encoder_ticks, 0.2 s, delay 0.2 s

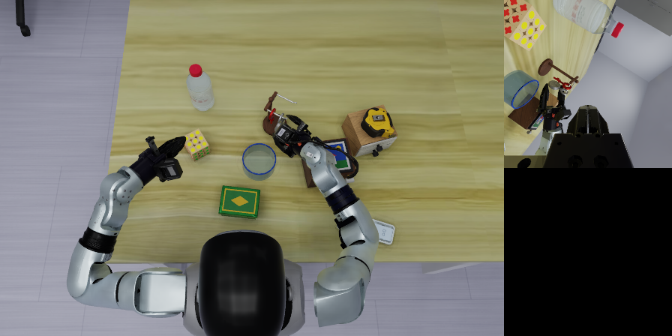R joints -41 -31 35 12 8 31 21, 422 -66 70, 74 47 -49, -68 55 -49, 53. L joints -6 60 2 -25 -5 2 -38, 317 161 192, 76 -59 -25, 48 26 84, 0. Camera -32 7 975, 35 0 -94, 4 -100 2
1584,1697,2443,2183,2144,2403,2284,53,1976,2729,2070,1759,1987,2072,1611,0

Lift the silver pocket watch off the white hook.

1573,1709,2451,2212,2136,2384,2282,52,1976,2729,2070,1759,1987,2072,1611,0
